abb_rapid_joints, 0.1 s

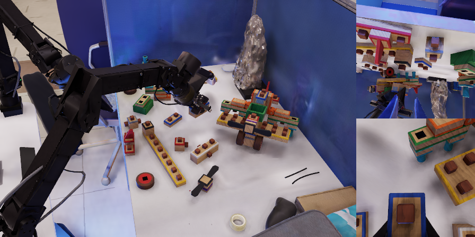R joints 23 135 119 -35 3 3, 562 -66 100, 58 20 -79, 34 -94 0, 31. L joints -53 90 54 -13 -31 143, 297 25 119, 70 -20 -69, 15 98 -13, 20. Camera 161 -819 740, 31 71 -63, 92 -40 0
T_ROB_R: MoveAbsJ [22.6,134.7,119.2,-34.6,3.3,3.1], vmax, fine, tool0;
T_ROB_R: g_MoveTo 31.2;
T_ROB_L: MoveAbsJ [-52.8,90.2,54.5,-12.8,-30.8,142.8], vmax, fine, tool0;
T_ROB_L: g_MoveTo 19.6;

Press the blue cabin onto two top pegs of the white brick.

T_ROB_R: MoveAbsJ [19.7,126.4,109.9,-33.7,1.4,0.5], vmax, fine, tool0;
T_ROB_R: g_MoveTo 0.0;
T_ROB_L: g_MoveTo 20.4;
